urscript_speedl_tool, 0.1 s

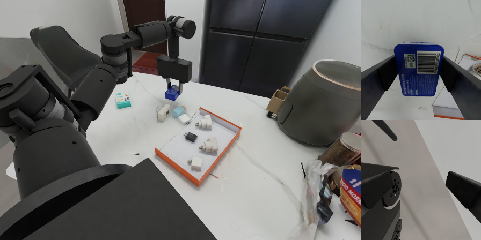R 404 1036 -267, 16 97 17, 69 2 -72, 86. L -27 510 710, 0 100 0, 89 0 -45, 56. Base. Head 50 46. Camera 607, 0 72 70, 100 0 0

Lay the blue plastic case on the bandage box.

speedl(in_tool([0.000, 0.000, 0.000, 0.00, 0.00, 0.00]), a=5) # right
rq_move(0) # right
speedl(in_tool([-0.012, -0.045, 0.017, 0.02, -0.01, -0.08]), a=5) # left
rq_move(122) # left
set_base([0.000, 0.000, 0.00])
set_head([0.00, 0.00])
